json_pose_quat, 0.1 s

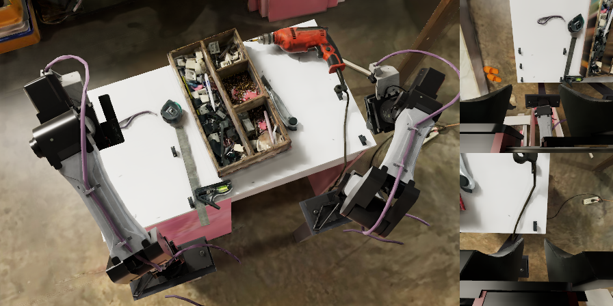R 162 -383 122, 47 1 -88, 1 -100 -1, 37. L 271 296 314, 44 0 -90, 0 -100 0, 87. Camera -100 120 1151, 29 -10 -95, -33 -94 0
{"right": {"position": [0.162, -0.383, 0.122], "rotation": [0.007, -0.970, -0.001, -0.242], "gripper": 0.037}, "left": {"position": [0.271, 0.296, 0.314], "rotation": [0.000, -0.974, -0.001, -0.228], "gripper": 0.087}}

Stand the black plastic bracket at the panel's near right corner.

{"right": {"position": [0.166, -0.384, 0.131], "rotation": [-0.002, -0.967, -0.004, -0.256], "gripper": 0.038}, "left": {"rotation": [0.000, -0.973, -0.001, -0.229]}}
